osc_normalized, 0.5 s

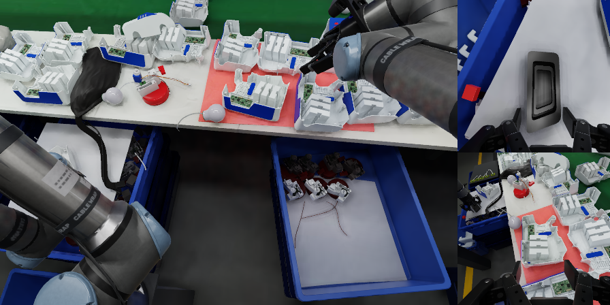R 613 -84 204, 6 65 -76, 96 -26 -14, 68. L 241 568 -134, -10 19 -98, 89 45 0, 65. Camera 75 -10 755, 43 14 -89, 15 -99 -8

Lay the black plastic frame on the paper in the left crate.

[0.000, 0.000, 0.000, 0.000, 0.000, 0.000, -0.55, 0.001, 0.001, 0.448, 0.000, 0.000, 0.000, -0.50]
